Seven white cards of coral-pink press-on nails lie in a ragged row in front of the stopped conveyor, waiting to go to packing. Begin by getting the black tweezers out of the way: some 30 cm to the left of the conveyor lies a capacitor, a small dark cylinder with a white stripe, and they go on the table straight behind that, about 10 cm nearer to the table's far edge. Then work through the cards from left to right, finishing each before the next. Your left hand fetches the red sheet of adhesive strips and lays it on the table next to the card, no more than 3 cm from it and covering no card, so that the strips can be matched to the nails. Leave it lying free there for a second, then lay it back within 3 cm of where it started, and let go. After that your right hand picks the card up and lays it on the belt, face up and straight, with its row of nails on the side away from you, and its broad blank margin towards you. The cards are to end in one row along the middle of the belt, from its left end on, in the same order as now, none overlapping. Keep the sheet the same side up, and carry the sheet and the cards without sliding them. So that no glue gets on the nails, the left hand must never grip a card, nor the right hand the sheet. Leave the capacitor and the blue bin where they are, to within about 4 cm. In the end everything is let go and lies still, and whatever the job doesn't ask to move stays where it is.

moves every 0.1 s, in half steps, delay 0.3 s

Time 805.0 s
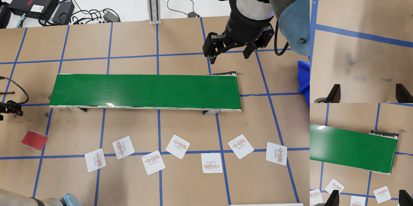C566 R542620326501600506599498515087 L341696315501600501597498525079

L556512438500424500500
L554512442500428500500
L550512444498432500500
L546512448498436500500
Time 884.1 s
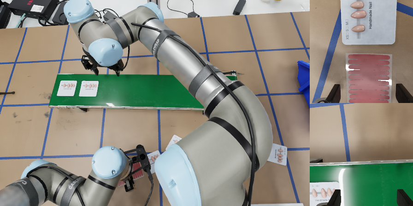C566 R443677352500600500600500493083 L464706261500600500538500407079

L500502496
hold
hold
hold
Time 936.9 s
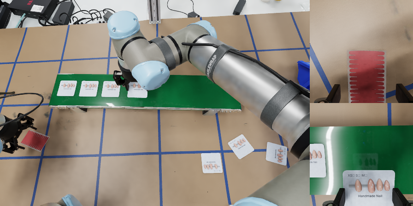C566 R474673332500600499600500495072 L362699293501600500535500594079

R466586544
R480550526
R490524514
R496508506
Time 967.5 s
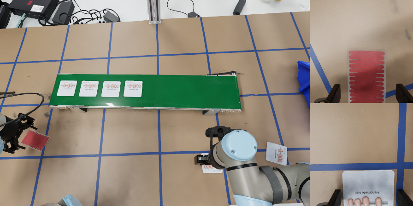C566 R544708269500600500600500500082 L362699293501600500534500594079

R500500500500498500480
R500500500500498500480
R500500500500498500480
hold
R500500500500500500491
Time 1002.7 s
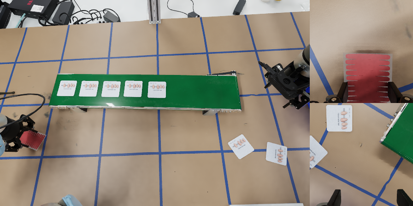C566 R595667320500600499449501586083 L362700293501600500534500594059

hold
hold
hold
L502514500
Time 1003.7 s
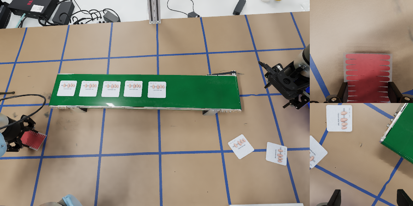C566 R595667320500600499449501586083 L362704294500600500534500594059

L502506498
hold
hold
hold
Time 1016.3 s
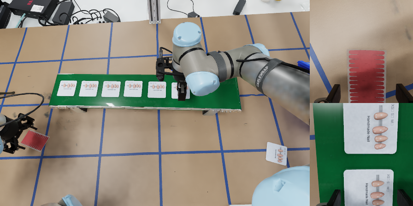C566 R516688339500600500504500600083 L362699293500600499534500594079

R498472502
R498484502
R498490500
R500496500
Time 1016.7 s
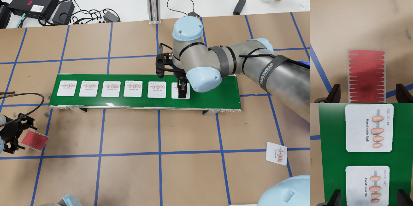C566 R516683340500600500504500600083 L362699293500600499534500594079

R500498500
hold
hold
hold
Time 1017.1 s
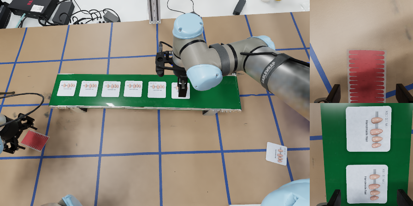C566 R516681340500600500504500600083 L362699293500600499534500594079

hold
R526488516500510500500
R594454550498532500500
R684406585498562500500
R670410577498556500500
R730380585500574500500
R676408559500556500500
R704396553500564502500
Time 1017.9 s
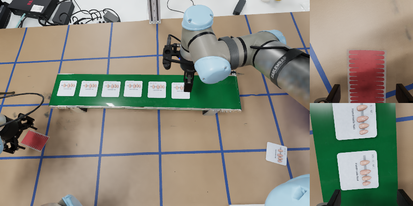C566 R525677345500600500515500599083 L362699293500600499534500594079

R680408537500558502500
R638428526500544502500
R590452514500528500500
R550472508500516500500
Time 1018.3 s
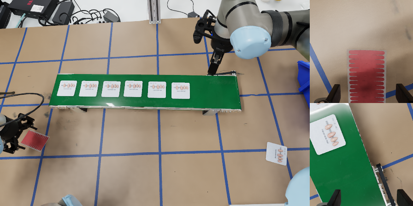C566 R549665353500600500541500591083 L362699293500600499534500594079

R524486504500508500500
R512492502
R506496500
R504498500
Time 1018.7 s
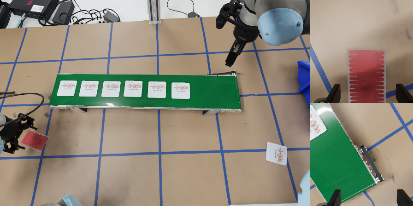C566 R562658356500600500553501584083 L362699293500600499534500594079

hold
hold
hold
hold
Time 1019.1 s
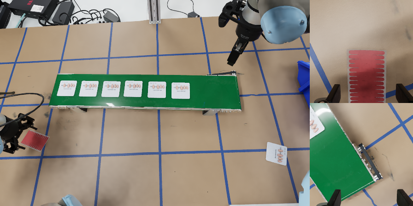C566 R563657356500600500555501584083 L362699293500600499534500594079

hold
L498518500
L498548500
L498566500
L498558498
L500542498
L500526498
L500514498
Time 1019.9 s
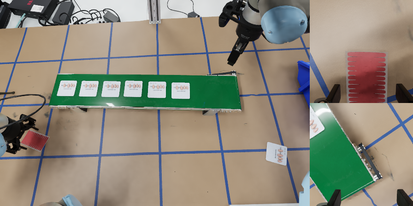C566 R563657356500600500555501584083 L362704293500600500534500594079

L500508498
L500504498
hold
hold
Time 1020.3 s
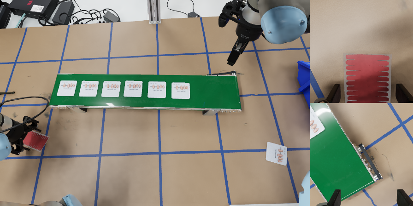C566 R563657356499600500555501584083 L362707293500600500534500594079

hold
hold
L500500502500502500471
L500500502502502500471
L500500502502502500471
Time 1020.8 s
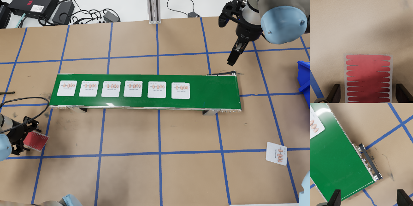C566 R563657356499600500555501584083 L362707293500600499534500594079

hold
L500500500500500500486
L500500500500500500491
L500500500500500500491
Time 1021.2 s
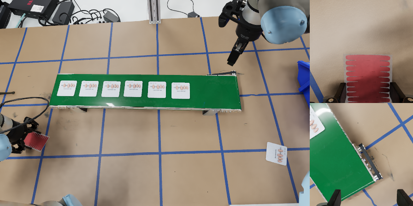C566 R563657356499600500555501584083 L361707293500600500535500594059

L500500500500500500491
L500488500
L500476500
L500464500
L498456502
L498452502
L498462502
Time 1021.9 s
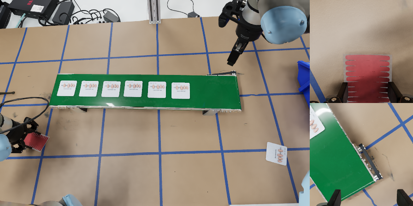C566 R563657356499600500555501584083 L362706293500600500535500594059

L498472502
L498484500
L498490502
L498494502
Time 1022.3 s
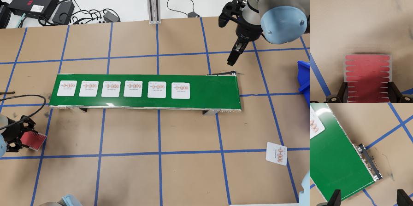C566 R563657356499600500555501584083 L362702293500600500535500594059

L498496502
hold
hold
hold
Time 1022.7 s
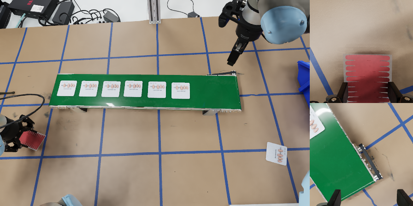C566 R563657356499600500555501584083 L362700293500600500535500594059

hold
L508500502500502500490
L530500512500512500490
L564500526500526500490
L606500540500542500490
L650498547500560500490
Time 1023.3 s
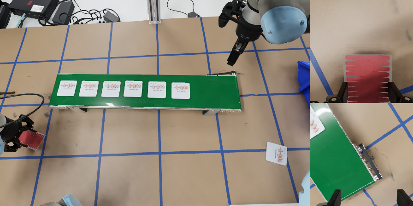C566 R563657356499600500555501584083 L362700293500600500535500594059

L692498551500576500490
L730498545498590500490
L762496533498602500490
L710498519498582500490
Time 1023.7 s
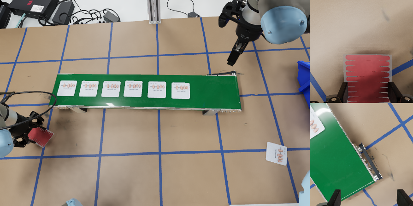C566 R563657356499600500555501584083 L373700298500600500549500587059

L726498501500586500490
L740496481500592500490
L764496459500602500490
L712496461500582500490
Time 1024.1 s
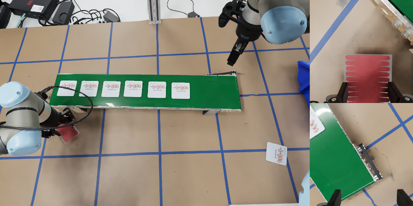C566 R563657356499600500555501584083 L403699303500600500580500560059

L716496441500586500490
L714496425500586500490
L718496407500590500490
L710496395500588500490
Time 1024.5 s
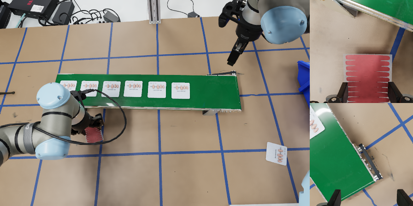C566 R563657356499600500555501584083 L432698300500600500597500526059

L686496393500580500490
L652498403500568500490
L610498424500550500490
L570500448500532500490
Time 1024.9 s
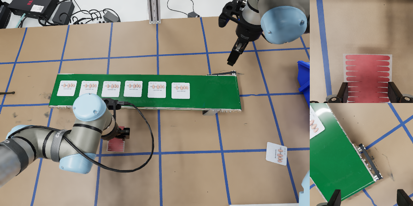C566 R563657356499600500555501584083 L457697289501600500599499489059

L540500468498518500490
L520502482498510500490
L510502490
L504502494
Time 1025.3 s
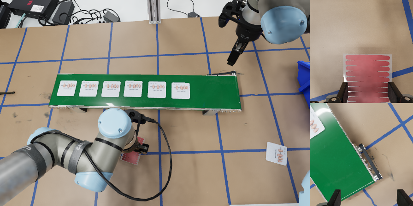C566 R563657356499600500555501584083 L470697281501600500595499470059

L502502496
hold
hold
hold
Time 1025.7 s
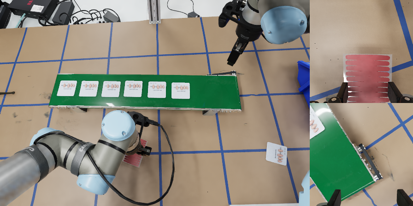C566 R563657356499600500555501584083 L471697280501600500595499468059

L506500504500502500490
L522496518502510500490
L548490536502524500490
L582484556502538500490
L618480574502554500490
L656478583500570500490
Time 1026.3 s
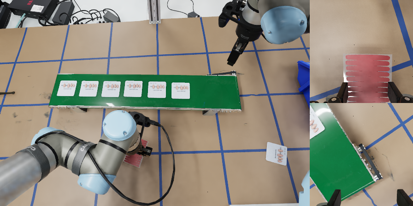C566 R563657356499600500555501584083 L472697280501600499594499466059

L692478589500582500490
L726482585500594500490
L754488575502602500490
L702492551502580500490
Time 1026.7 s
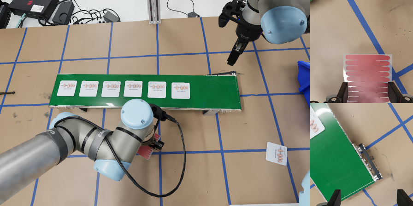C566 R563657356499600500555501584083 L485695288501600500585499448059

L716498535502582500490
L728504517502586502490
L754510501502596502490
L704510495500576502490
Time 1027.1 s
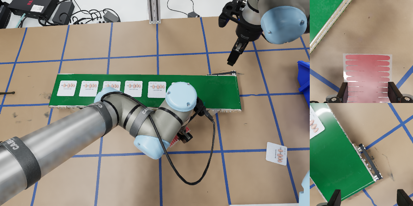C566 R563657356499600500555501584083 L515693298501600499556499417059

L710516477500578500490
L708522461500578500490
L714526447500582500490
L708530435502580500490
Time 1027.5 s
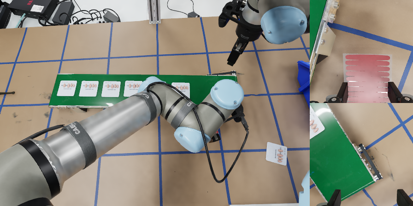C566 R563657356499600500555501584083 L540694298500600500527500404059

L686530431502574500490
L654526435502562500490
L612520448500546500490
L570512466500528502490
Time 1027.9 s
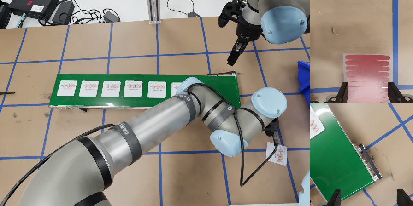C566 R563657356499600500555501584083 L568697292500600500490500400059

L540508480500516502490
L520504490500508500490
L508502496
hold
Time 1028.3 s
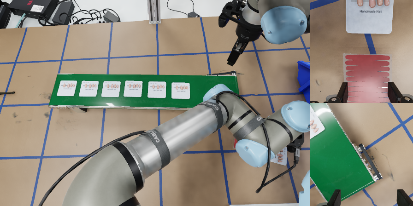C566 R563657356499600500555501584083 L580699286500600500473500404059

hold
hold
hold
L502514500
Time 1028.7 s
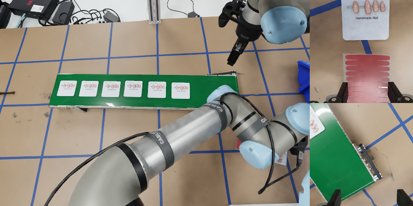C566 R563657356499600500555501584083 L582700285500600500471500404059

L506540500
L508554500
L506548498
L504536498
L502520498
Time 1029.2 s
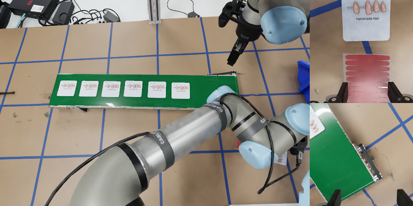C566 R563657356499600500555501584083 L582702285500600500471500404059

L500510500
L500506500
hold
hold
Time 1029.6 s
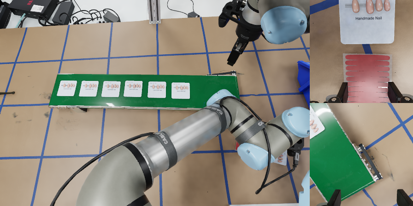C566 R563657356499600500555501584083 L583706285500600500471500404059

hold
L500498500500500500520
L500498500500500500520
L500486500500500500520
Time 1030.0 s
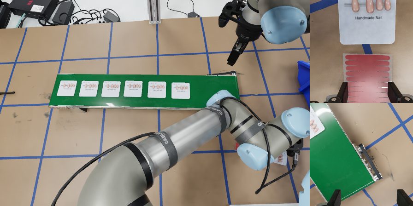C566 R563657356499600500555501584083 L583707285500600500471500404059

L500474500500500500520
L500462500500500500510
L502450502
L502446502
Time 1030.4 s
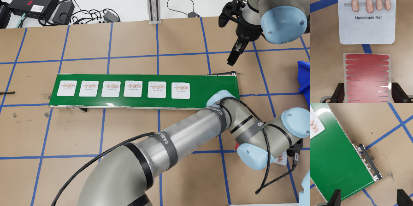C566 R563657356499600500555501584083 L583707285500600499471499404079

L502456502
L502468502
L502478500
L502486500
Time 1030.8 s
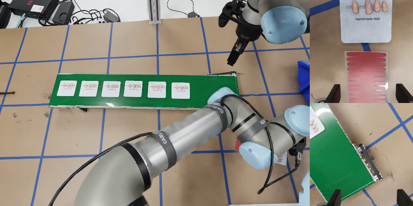C566 R563657356499600500555501584083 L583702285500600499471499404079

L502490500
L502494500
hold
hold
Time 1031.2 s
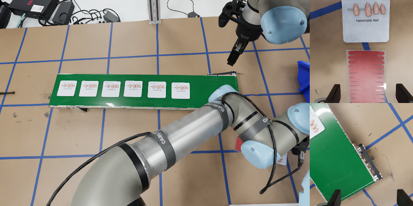C566 R563657356499600500555501584083 L583699285500600500471500404079

hold
hold
hold
hold
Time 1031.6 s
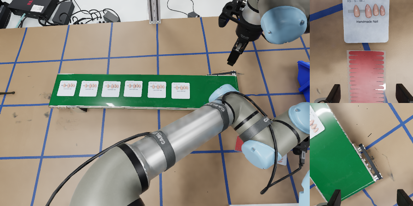C566 R563657356499600500555501584083 L583699285500600500471500404079

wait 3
L500522500
L500554500
L498568500
L498560500
L498542500
L498526500
L498514500
L498508500
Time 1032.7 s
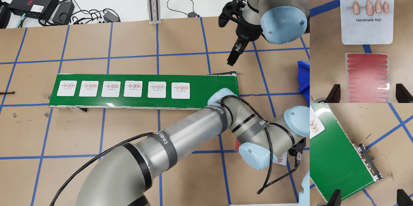C566 R563657356499600500555501584083 L583706285500600500471500404079

hold
hold
hold
hold
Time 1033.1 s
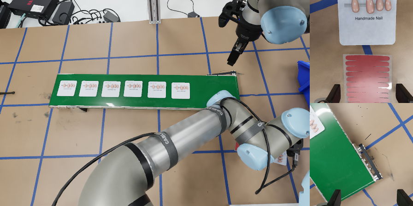C566 R563657356499600500555501584083 L583707285500600500471500404079

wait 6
L502496502502500500471
L502496502502500500471
L502496502502500500471
hold
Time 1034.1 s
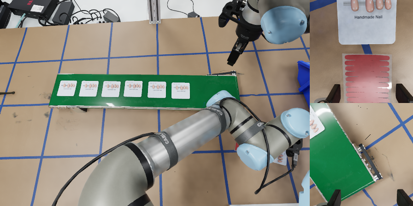C566 R563657356499600500555501584083 L583708285500600500471500404079

L502498500500500500486
L500500498500500500491
L500500498500500500491
L500502498500500500491
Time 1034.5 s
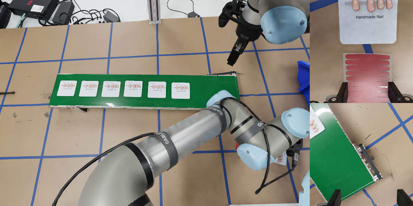C566 R563657356499600500555501584083 L583707285500600500471500404059

L500490498
L498478500
L498466500
L498458500
L500452500
L500462500
L500474500
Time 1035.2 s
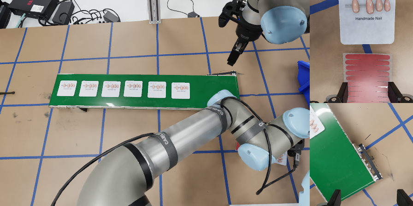C566 R563657356499600500555501584083 L583705285500600500471500404059

L500484500
L500492502
L500496502
hold
